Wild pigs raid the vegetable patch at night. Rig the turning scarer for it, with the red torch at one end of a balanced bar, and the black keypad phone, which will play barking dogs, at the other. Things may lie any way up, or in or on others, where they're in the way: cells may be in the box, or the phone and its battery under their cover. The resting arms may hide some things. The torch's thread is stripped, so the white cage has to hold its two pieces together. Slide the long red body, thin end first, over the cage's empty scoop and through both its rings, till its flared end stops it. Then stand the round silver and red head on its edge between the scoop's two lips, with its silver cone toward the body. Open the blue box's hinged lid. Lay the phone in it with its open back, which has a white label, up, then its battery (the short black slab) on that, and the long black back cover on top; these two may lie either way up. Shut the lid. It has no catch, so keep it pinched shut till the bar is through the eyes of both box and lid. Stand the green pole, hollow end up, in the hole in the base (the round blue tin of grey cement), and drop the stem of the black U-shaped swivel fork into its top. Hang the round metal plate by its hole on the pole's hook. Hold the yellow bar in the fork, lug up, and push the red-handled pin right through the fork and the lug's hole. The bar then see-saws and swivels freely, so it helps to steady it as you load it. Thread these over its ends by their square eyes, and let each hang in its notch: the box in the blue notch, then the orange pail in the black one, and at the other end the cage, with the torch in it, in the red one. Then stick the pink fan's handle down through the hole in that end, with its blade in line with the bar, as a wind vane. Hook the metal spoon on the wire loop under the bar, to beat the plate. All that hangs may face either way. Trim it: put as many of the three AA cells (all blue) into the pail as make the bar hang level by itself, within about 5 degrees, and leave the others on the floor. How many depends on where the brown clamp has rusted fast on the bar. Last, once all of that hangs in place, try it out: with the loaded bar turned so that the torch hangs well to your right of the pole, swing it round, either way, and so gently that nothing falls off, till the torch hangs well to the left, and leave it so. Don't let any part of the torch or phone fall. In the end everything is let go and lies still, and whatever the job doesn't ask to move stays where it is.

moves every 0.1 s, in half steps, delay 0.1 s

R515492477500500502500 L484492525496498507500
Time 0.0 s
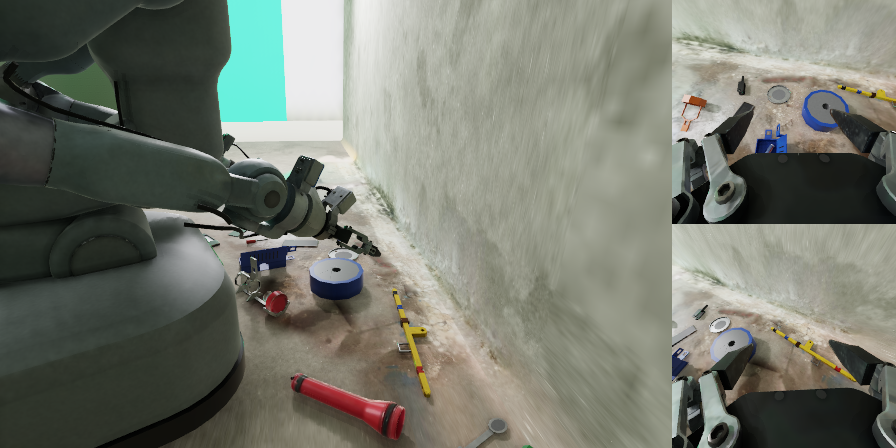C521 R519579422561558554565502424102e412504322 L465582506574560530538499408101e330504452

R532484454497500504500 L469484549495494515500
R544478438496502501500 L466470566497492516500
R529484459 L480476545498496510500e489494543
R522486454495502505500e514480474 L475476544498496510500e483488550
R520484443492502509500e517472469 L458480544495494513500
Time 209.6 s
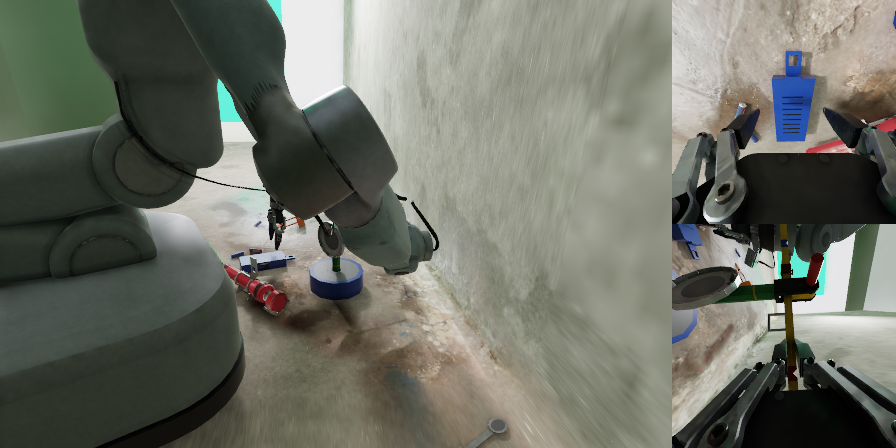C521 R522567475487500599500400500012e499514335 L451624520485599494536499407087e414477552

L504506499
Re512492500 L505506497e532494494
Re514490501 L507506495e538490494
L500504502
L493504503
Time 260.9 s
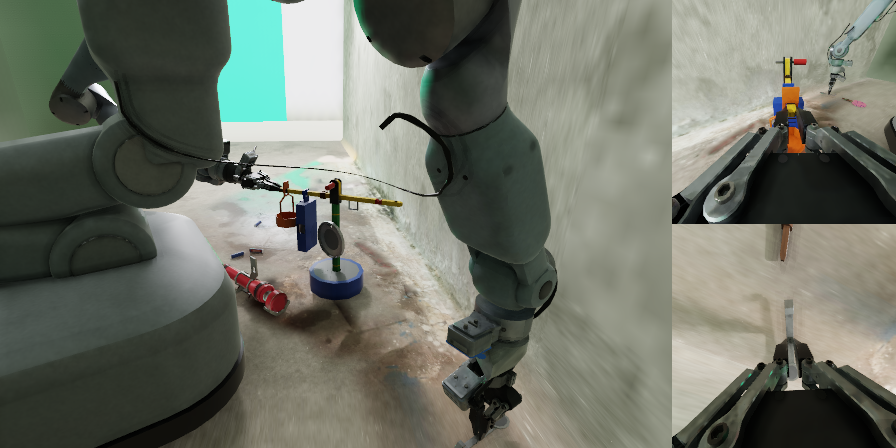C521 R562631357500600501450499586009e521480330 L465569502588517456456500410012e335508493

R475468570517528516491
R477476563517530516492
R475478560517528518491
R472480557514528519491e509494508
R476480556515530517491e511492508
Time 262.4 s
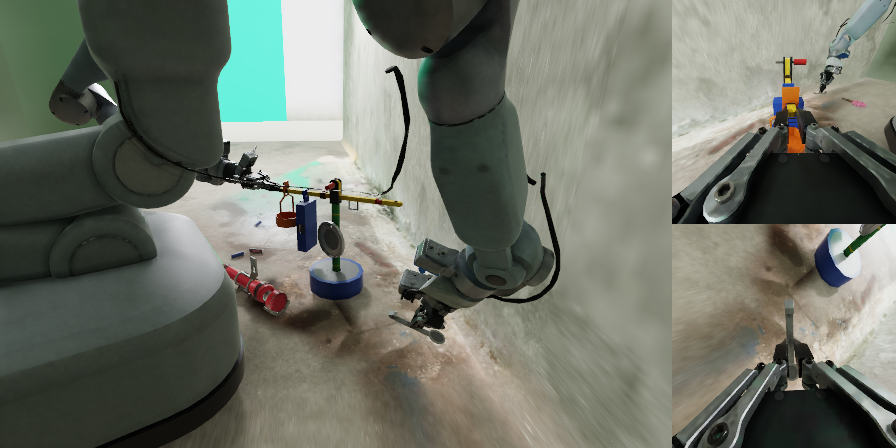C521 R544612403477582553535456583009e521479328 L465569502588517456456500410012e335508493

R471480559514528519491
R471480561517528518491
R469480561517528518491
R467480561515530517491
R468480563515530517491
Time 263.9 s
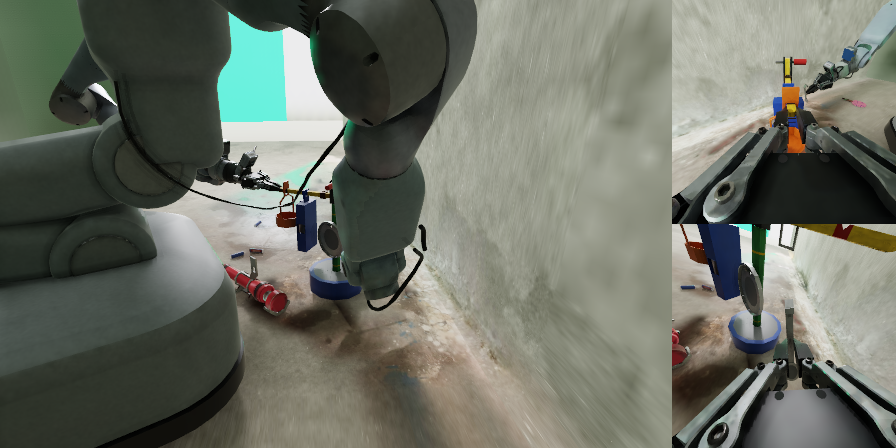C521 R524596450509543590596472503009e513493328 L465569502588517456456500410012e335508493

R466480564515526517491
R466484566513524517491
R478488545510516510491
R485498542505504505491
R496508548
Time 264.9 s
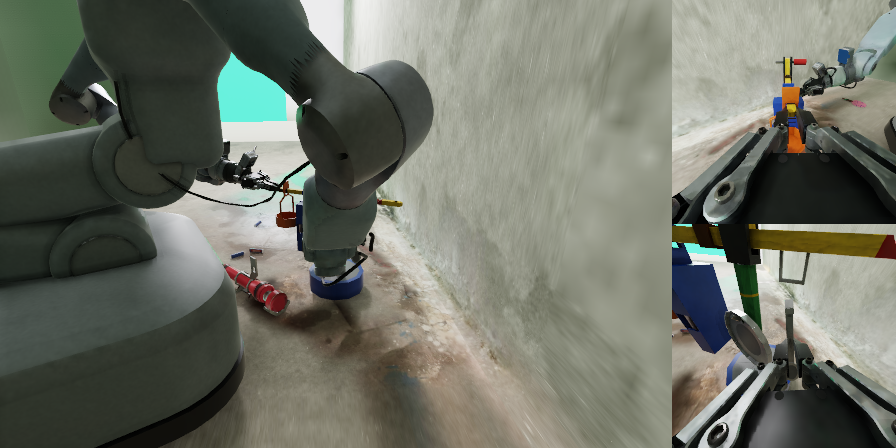C521 R517593474522535591597486482009e509508337 L465569502588517456456500410012e335508493

R509478526
R504470521
R500466520
R501466516
R503464517
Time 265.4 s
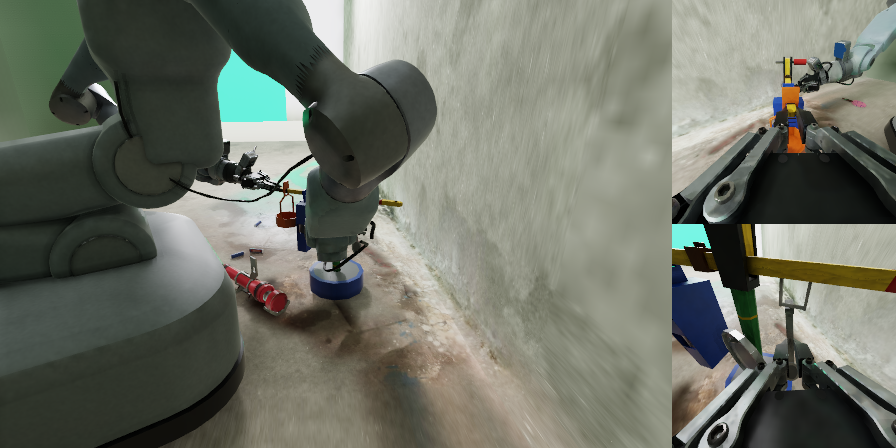C521 R518588479522535591597485482009e510508339 L465569502588517456456500410012e335508493

R502476511
R503488505
hold
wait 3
R506500501500504498491
R508500502
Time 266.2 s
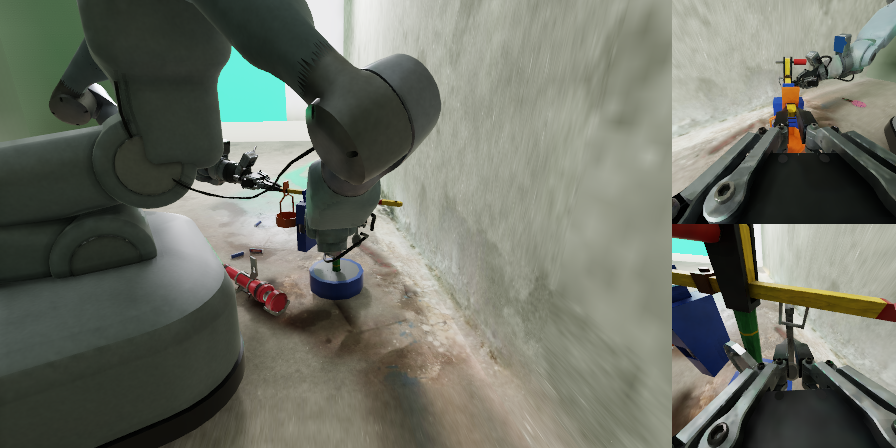C521 R518585480523535591597485481009e511507339 L465569502588518456456500410012e335508493

R499500496
R496500489
R496500491
R493496492
R492496488
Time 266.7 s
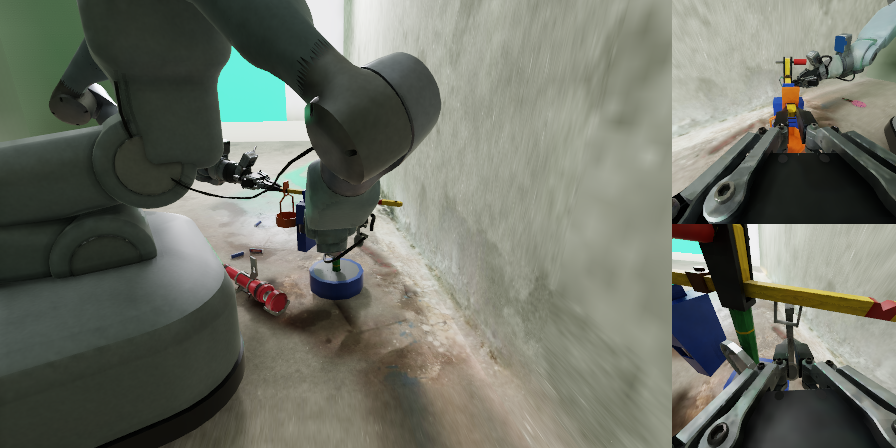C521 R519584479524535591597485480009e511506338 L465569502588518456456500410012e335508493

R494498491
R492498490
R490498488
R492506488
R494512491
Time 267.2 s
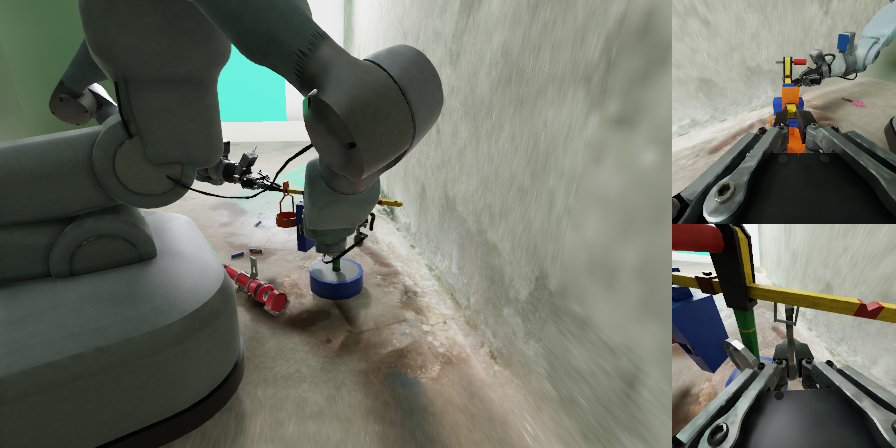C521 R519583477524534591597484480009e511505336 L465569502588518456456500410012e335508493

R495512493
R495514495
R495514495
R495512495
R496510499506500499491
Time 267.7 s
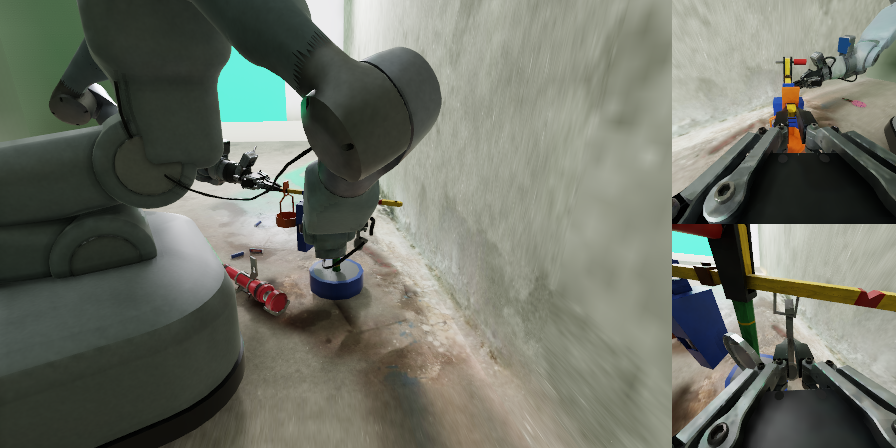C521 R519585476524534591597485480009e510506336 L465569502588518456456500410012e335508493

R497508504515498497491
R498512502517498495491
R500514500515500495491
R500514502515500495491
R501512504517500495491
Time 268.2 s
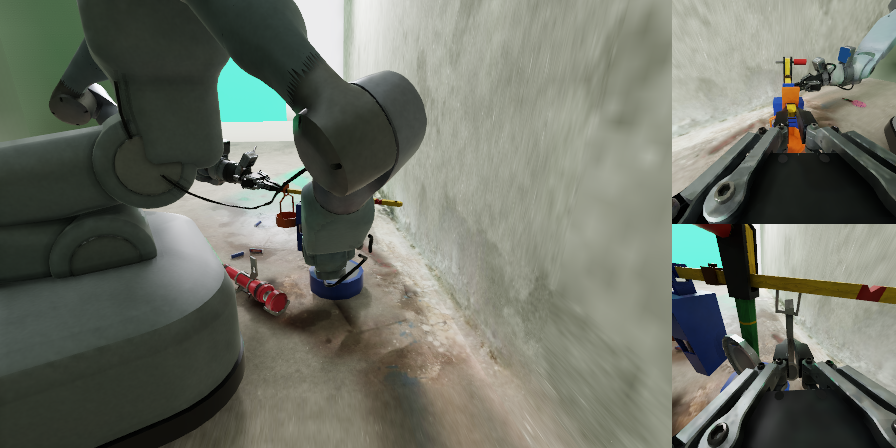C521 R518586477524520595596484479009e507510339 L465569502588518456456500410012e335508493

R504512501509502498491e478524508
R503510496e484512497
hold
hold
hold
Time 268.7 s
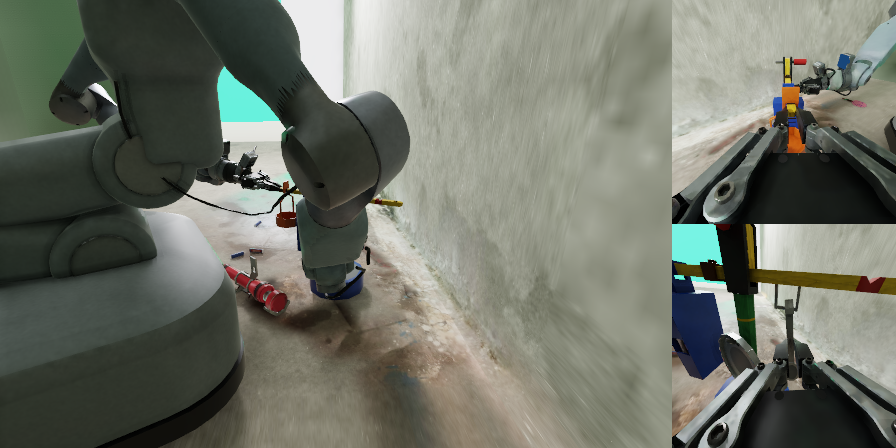C521 R519587477525514596596484477009e504514341 L466569503588518456456500410012e335508493

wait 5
R500502500500498500514
R500502500500498500512
R504500499500500500509
R504498501
R504498501
R504498501
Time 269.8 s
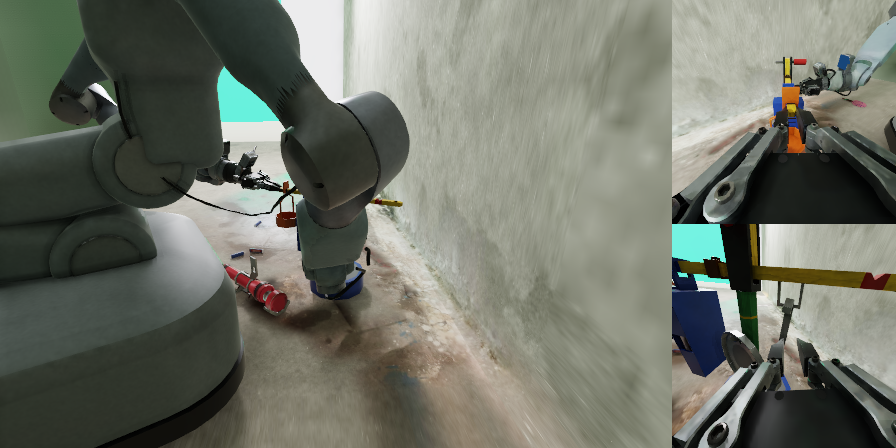C521 R518588477524515596596484478019e504514340 L465569503588518456456500410012e335508493

R502496500
R497484477
R489472453
R473476443498496500500
R460482447496490501500e490466449
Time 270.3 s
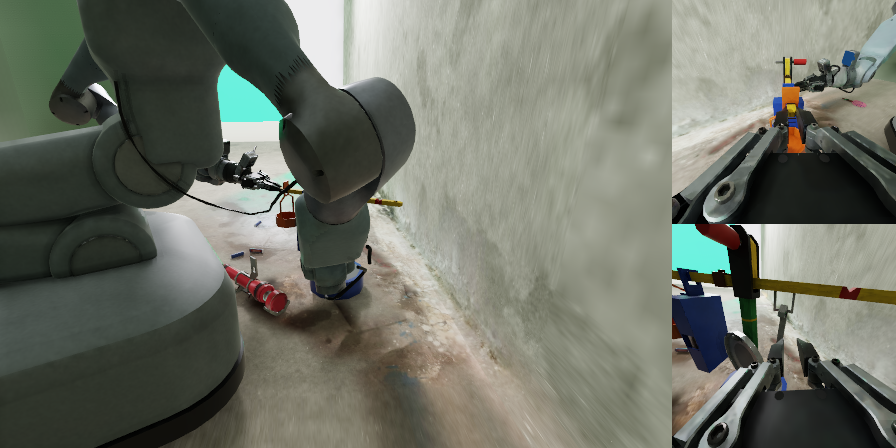C521 R518585471524515596596483478019e505510336 L465569503588518456456500410012e335508493

R443498468489480502500e494470462
R435512488484474501500
R457504501490482500500
R457504501490482500500
R437516497484474499500
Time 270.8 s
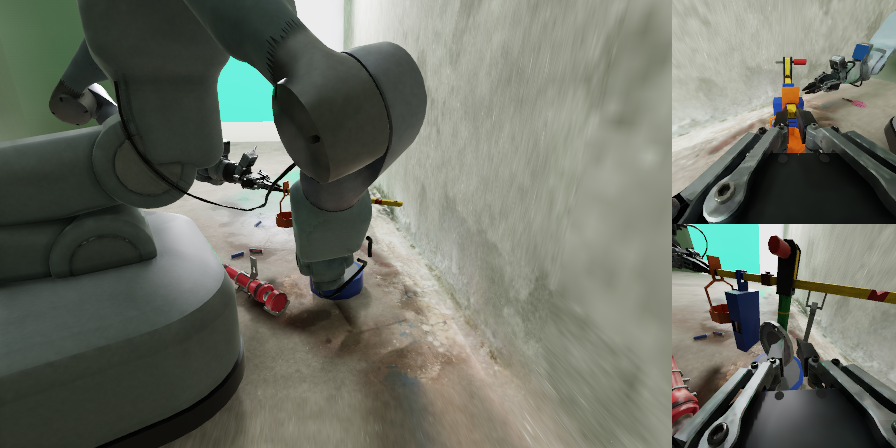C521 R506585466510524597598483494019e505504329 L465569503588518456456500410012e335508493

R455508499490482500500
R457506499490482500500
R439516498484474499500
R457508499490482500500e502498498
R457506499490482500500e500500500
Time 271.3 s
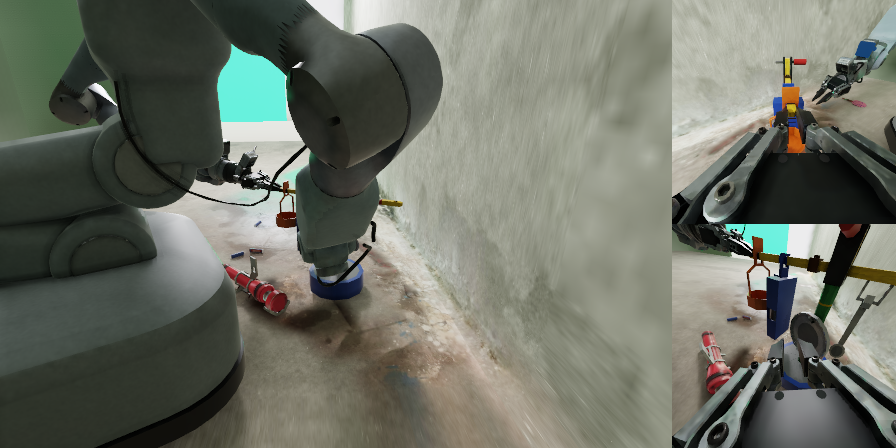C521 R491589465489537592597483518019e508501329 L465569503588518456456500410012e335508493

R442516496484474499500
R457506501490482500500
R456504503490482500500
R437516497484474501500
R454506503492482500500
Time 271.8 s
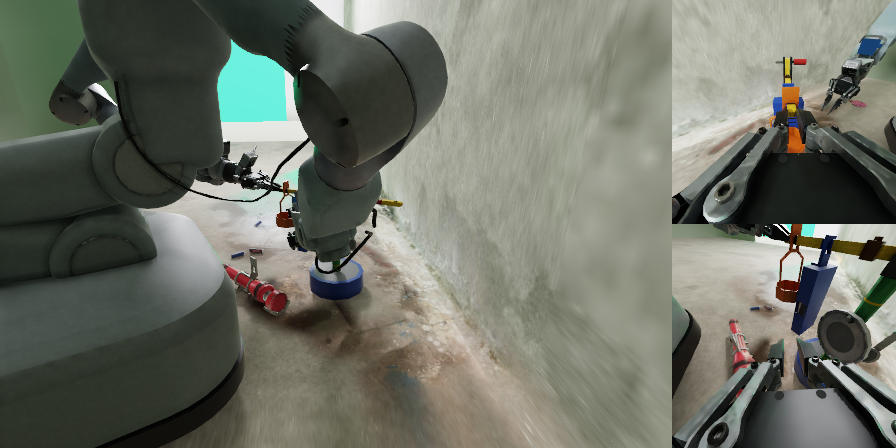C521 R479593464472548583592487538019e510501331 L465569503588518456456500410012e335508493

R457506501492480500500
R440518496484472499500
R459508502490482498500
R461504502492484500500
R454514495488480500500
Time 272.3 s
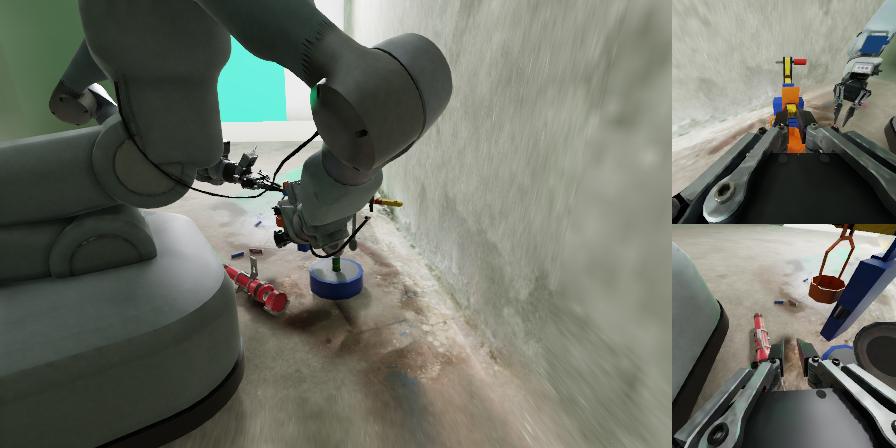C521 R468595464459555573584491554019e512503336 L465569503588518456456500410012e335508493

R455508501490480500500e503518525
R475504501494490499500e498512512
R481502504496494499500
R476506499494490501500
R476504499494490501500
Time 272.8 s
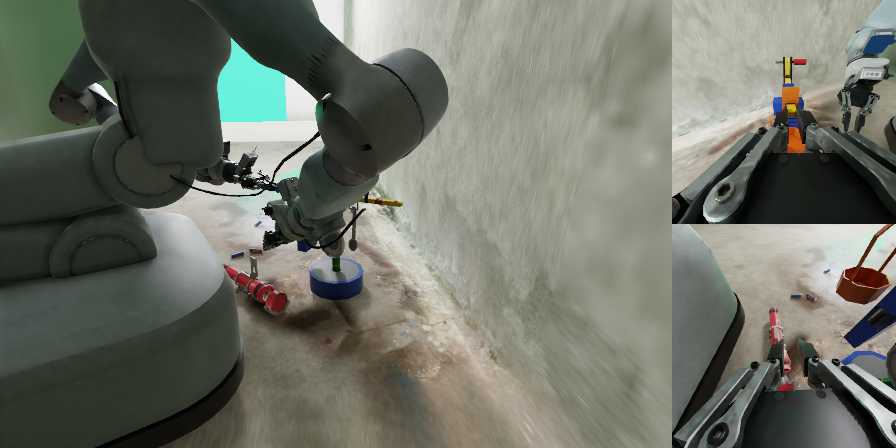C521 R458598463450562561575496566019e513506341 L465569503588518456456500410012e335508493

R485506501496492499500
R486506499496492499500
R486506499496494499500
R488506500496494499500
R486506497496494499500
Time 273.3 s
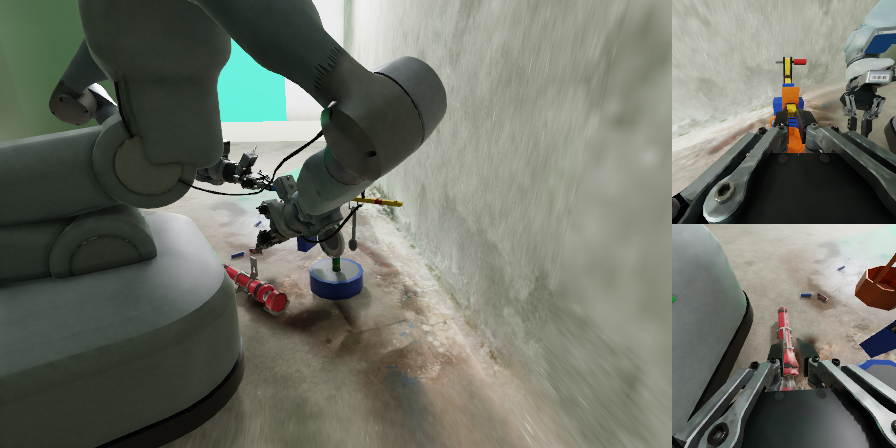C521 R454599463446564555571499571019e514507345 L465569503588518456456500410012e335508493

R492504500
R496502499
hold
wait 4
R497506504
R493514505500498500500
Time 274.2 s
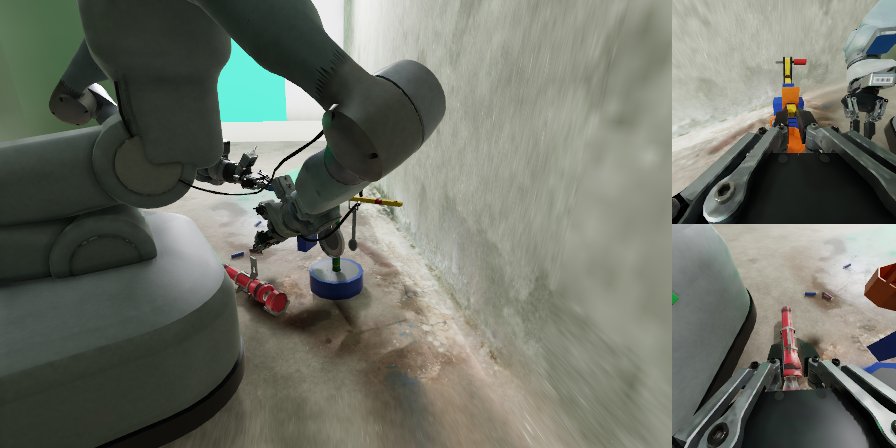C521 R452600463445565553569500572019e515508347 L465569503588518456456500410012e335508493

R493518505
R493520505
R491520504500498500500
R489520504
R491518502
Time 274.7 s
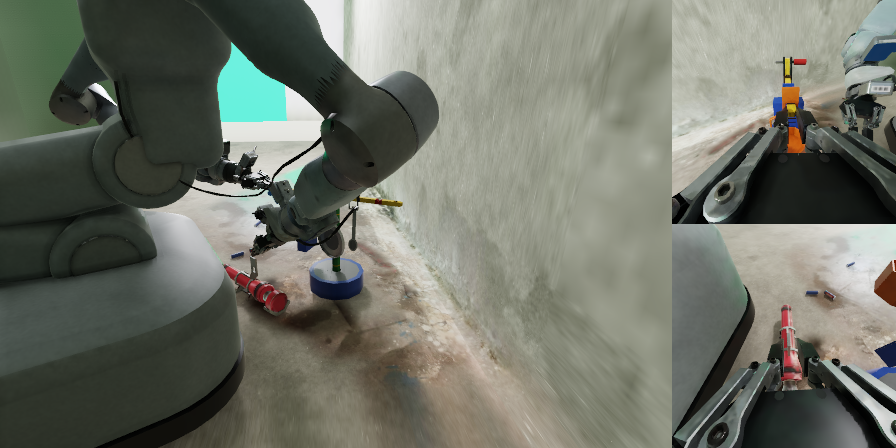C521 R451604465445565552568499573019e514510350 L465569503588518456456500410012e335508493

R491518502
R491516502
R491514504
R493514505
R493516505
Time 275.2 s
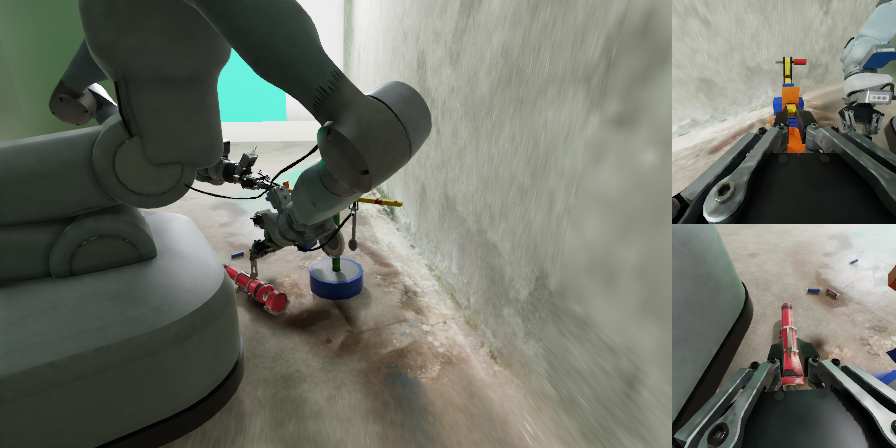C521 R449607466445565552568499573019e513513352 L465569503588518456456500410012e335508493

R494514501
R494508499498500500480
R496502497500500500480
R498500500500498500489
hold
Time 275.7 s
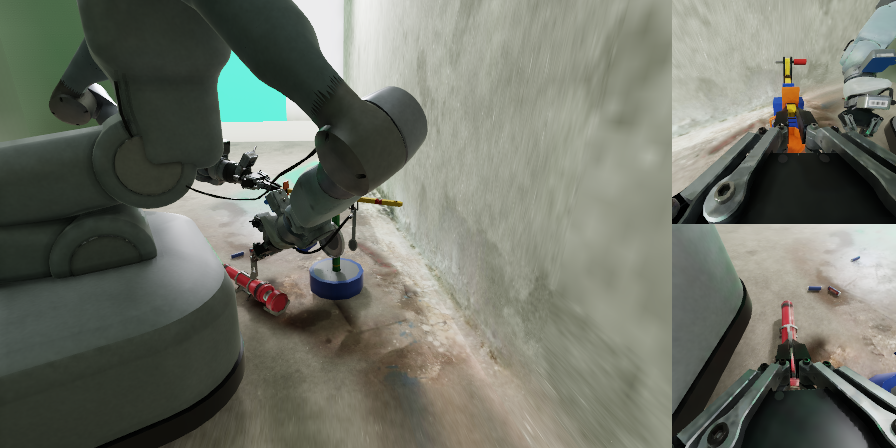C521 R448609466445565552568499573005e512514353 L465569503588518456456500410012e335508493

hold
hold
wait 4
R500478500
R502458498
R513444488502504502496
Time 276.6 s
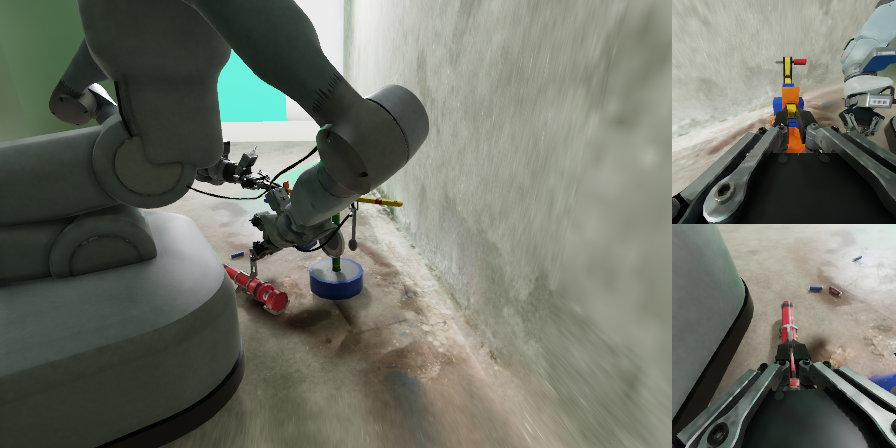C521 R448608466445566551567500574005e513512352 L465569503588518456456500410012e335508493

R523440478504506501496
R536454465502506498496
R541460460502508500496
R535472469502506500496
R538478467502506500496
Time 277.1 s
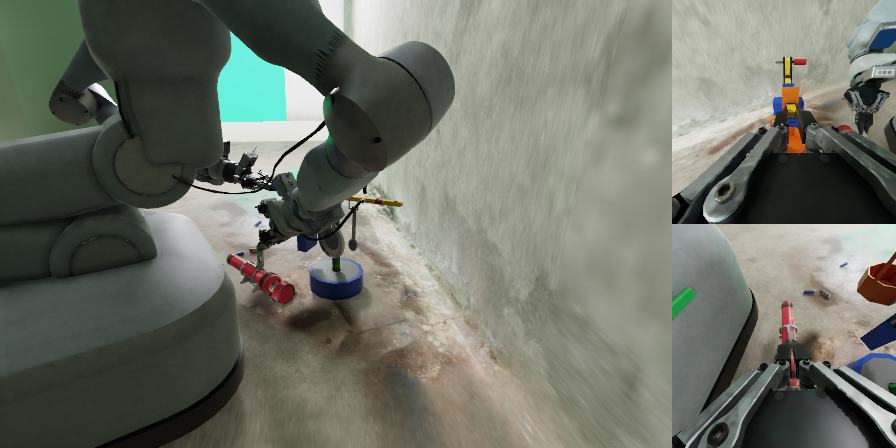C521 R456597457447566554571499570005e515503340 L465569503588518456456500410012e335508493

R546474465504508501496e490466449
R543482468502506498496e489470455
R543486472502506500496
R550486467502506502496
R549492469
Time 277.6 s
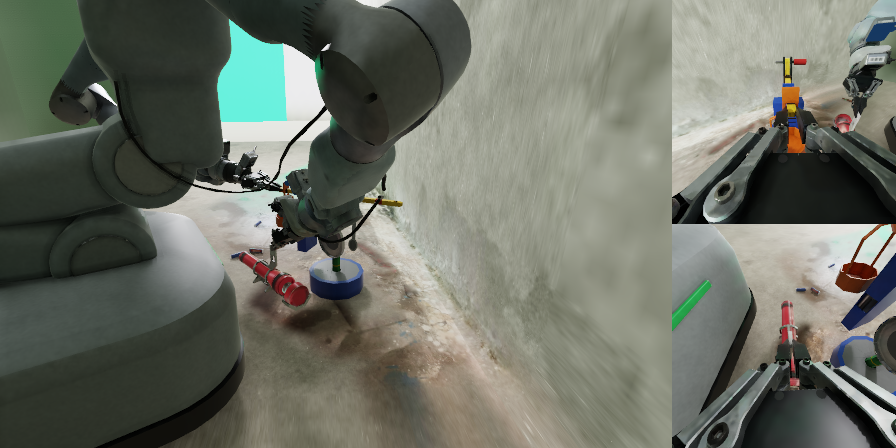C521 R467593449450564558575498567005e514495331 L465569503588518456456500410012e335508493

R552496474500506498496
R560492476502506498496
R558498475
R559498480500506500496
R564498477500506500496
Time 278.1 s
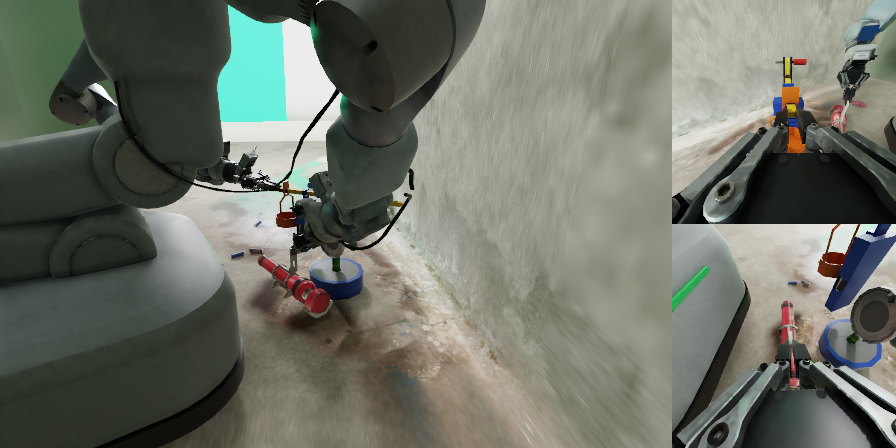C521 R479592442452564560577498564005e514488325 L465569503588518456456500410012e335508493

R560502478
R560500478500506498496
R562498476500506500496e491490486
R560502478500506500496e492494488
R559500480500506500496
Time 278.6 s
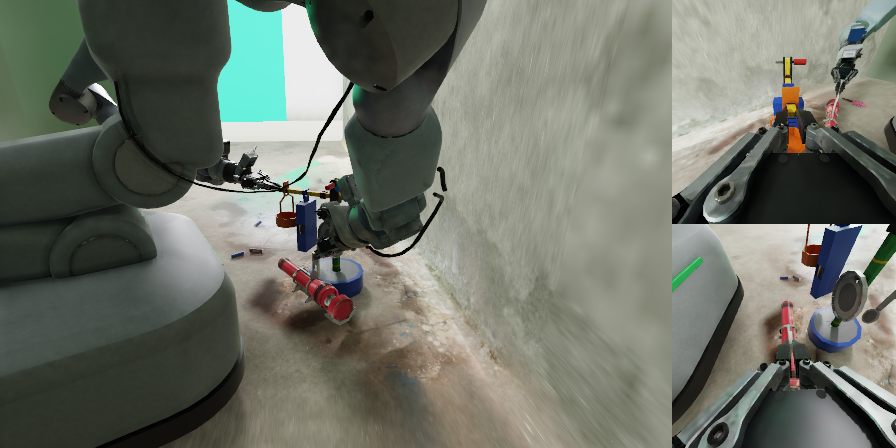C521 R492592436454564561579498561005e513485322 L465569503588518456456500410012e335508493

R561500472500506500496
R560500478500506498496
R562500478500506498496
R565498475500506500496
R562500476498506498496
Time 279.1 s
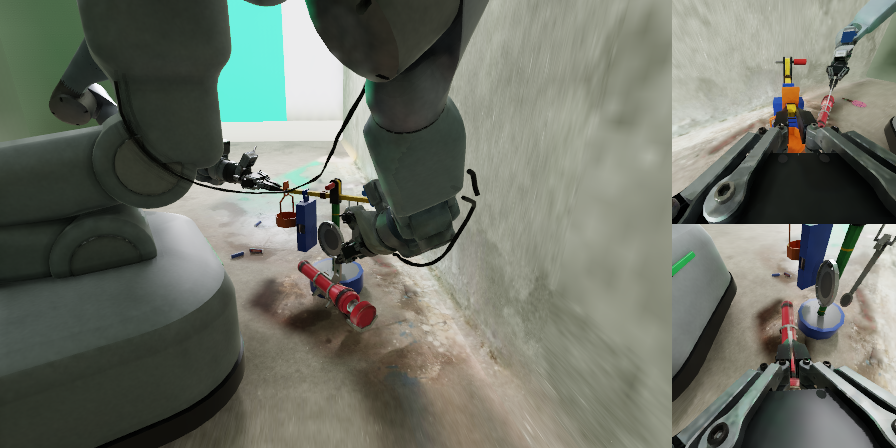C521 R505592431456564563582498558005e513483321 L465569503588518456456500410012e335508493

R564500479500506498496
R566498477502506500496
R561500480500508498496
R564496485498510498496
R568490488500512500496
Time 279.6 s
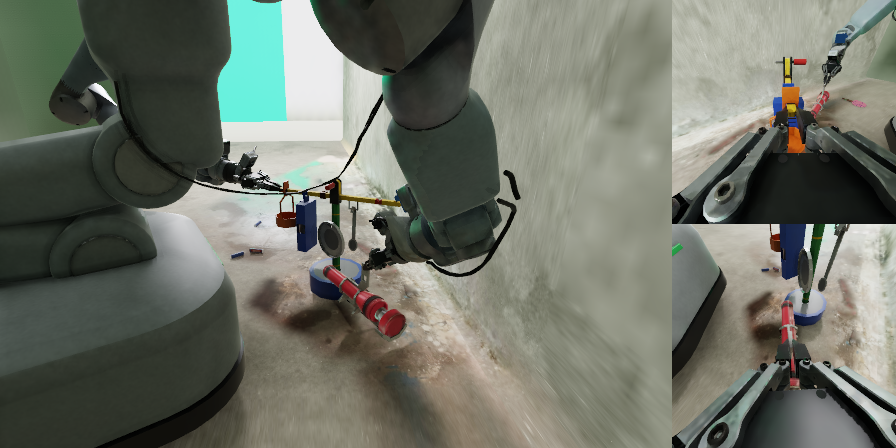C521 R520592424460564565584498554005e513482321 L465569503588518456456500410012e335508493

R565492491500512498496e495506497
R562488505500518498496e491504494
R562482515500528500496
R550482515502522500496
R540478525500524500496
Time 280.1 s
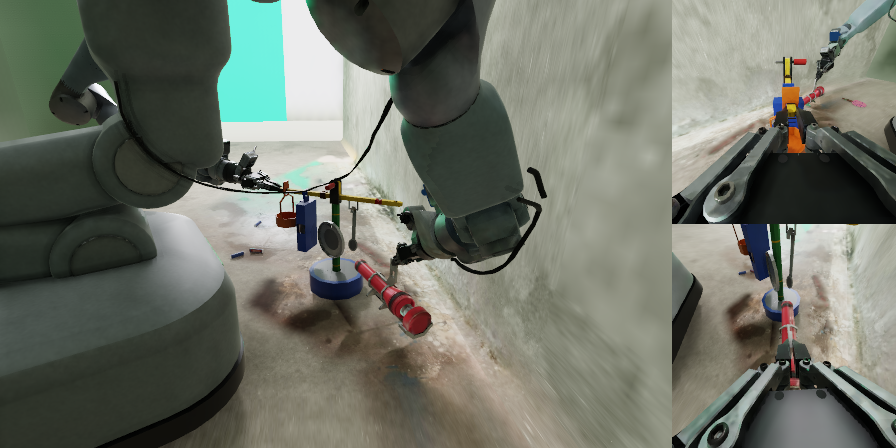C521 R537589425472564571592498539005e512482320 L465569503588518456456500410012e335508493

R545472540500534500496
R526474532502520500496
R515476536502520500496
R523472548500532500496
R510472539502520500496
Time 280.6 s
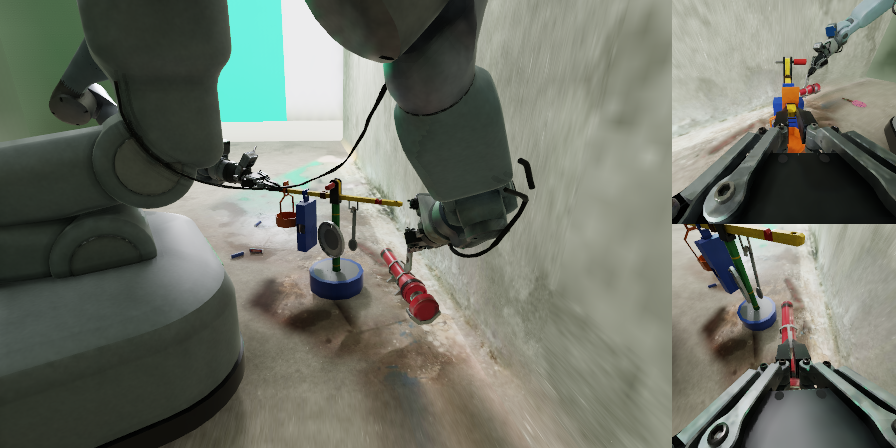C521 R546584433490565575599498515005e512480318 L465569503588518456456500410012e335508493

R506472542502520500496
R520472549500532500496
R506472542502520500496
R503470544502520500496
R518468551500532500496
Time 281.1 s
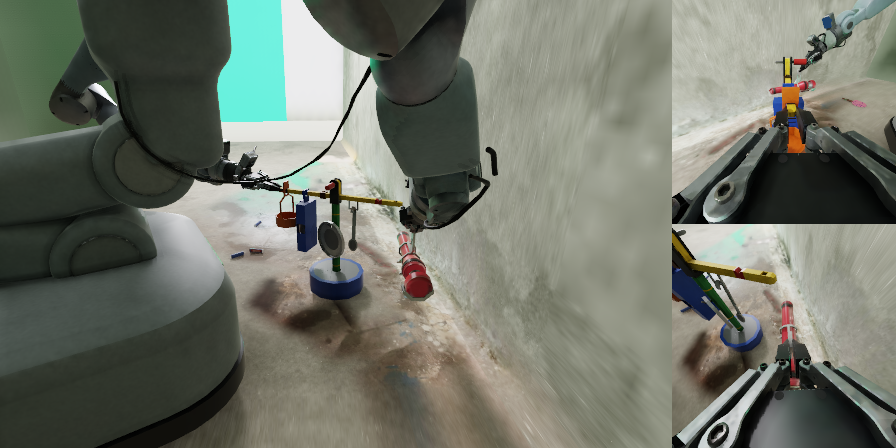C521 R549578442505564576600498495005e511479318 L465569503588518456456500410012e335508493

R505470546502520498496
R499466545504518501496
R513462546500530502496
R507442557502530498496e497536516
R496436556504526499496e494538517
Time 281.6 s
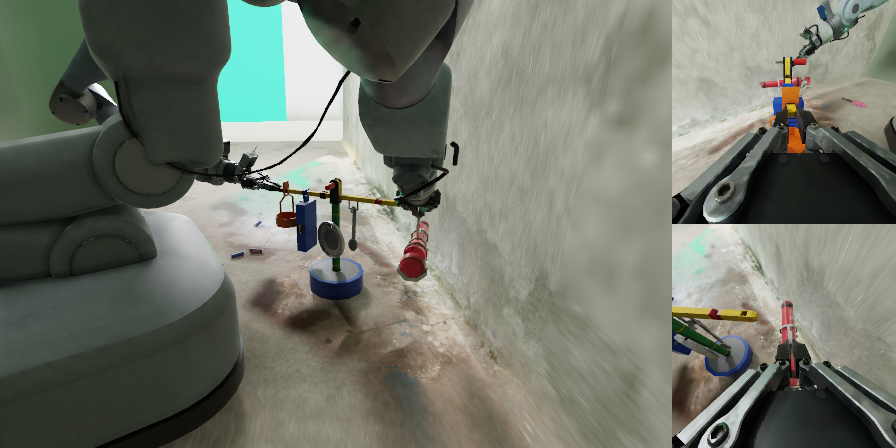C521 R554570453527565571594497467005e512484320 L465569503588518456456500410012e335508493

R491458535504516501496
R485478521
R488492508
R490492510500504500496
R490490510
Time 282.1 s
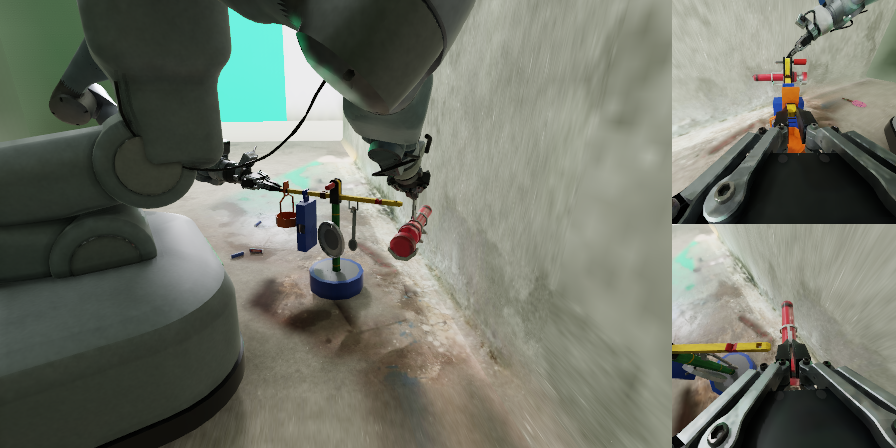C521 R553563460533564569591498458005e511489323 L465569503588518456456500410012e335508493

R490492508
R497496504
hold
hold
hold
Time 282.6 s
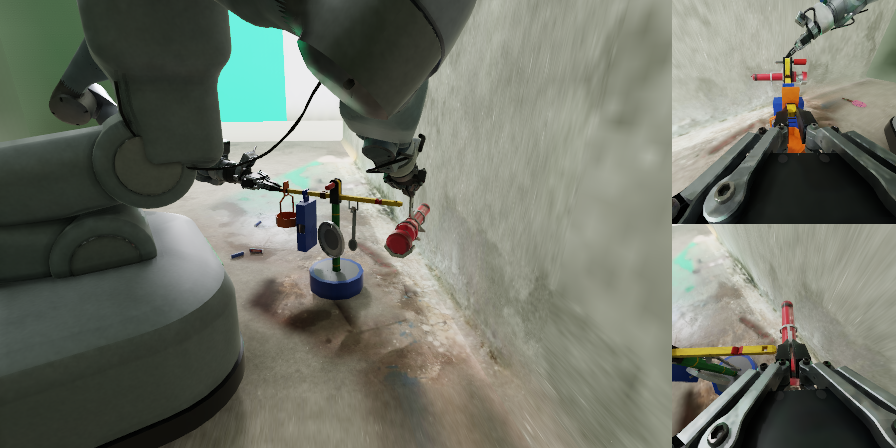C521 R551562461534564569590498457005e511490324 L465569502588518456456500410012e335508493

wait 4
R496498501
R489498504
R487498505
R484500507
R484502507
R484502507
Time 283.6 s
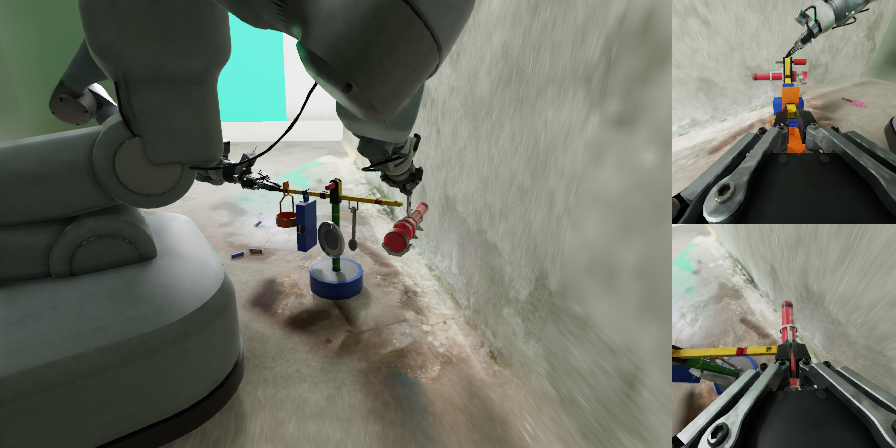C521 R549561462535564569590498456005e511490324 L465569503588518456456500410012e335508493

R489502504
R494502501
R496502499
R498502500
hold
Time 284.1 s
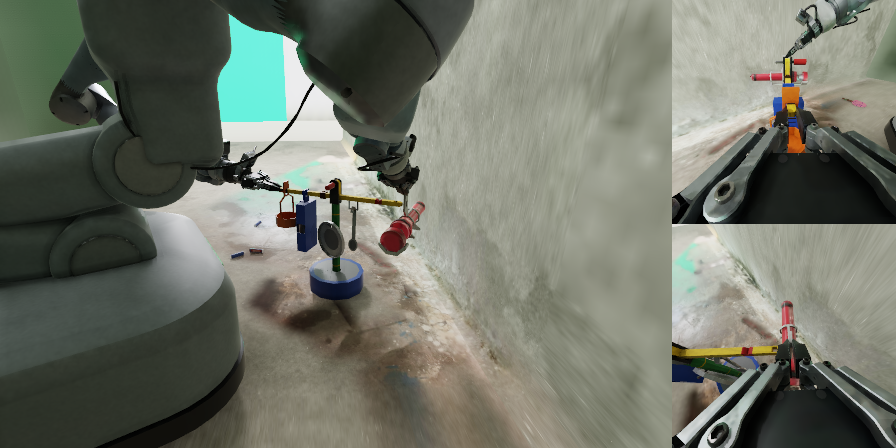C521 R548561463535564569590498457005e511491324 L465569503588518456456500410012e335508493

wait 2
R496502501
R493502503
R489502506498500500496
R489502506
R486500507
R486498507
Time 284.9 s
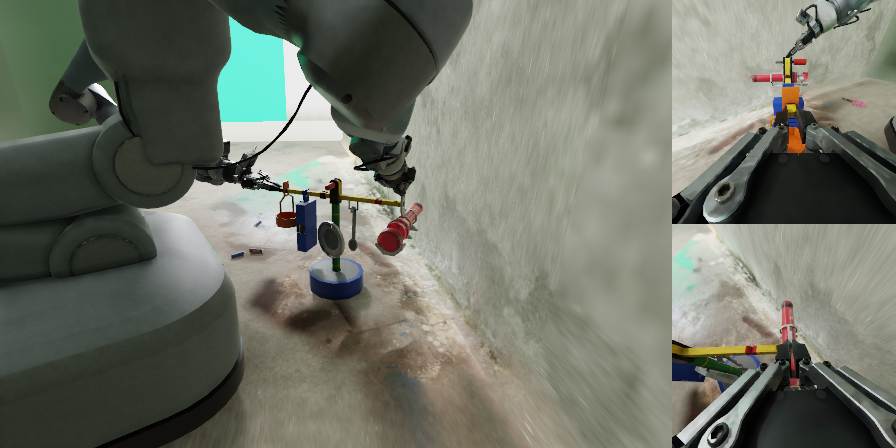C521 R546562464535565568590497456005e511492325 L465569503588518456456500410012e335508493

R484498509
R484498509e509496506
R487500505e511492506
R487498505
R489498506
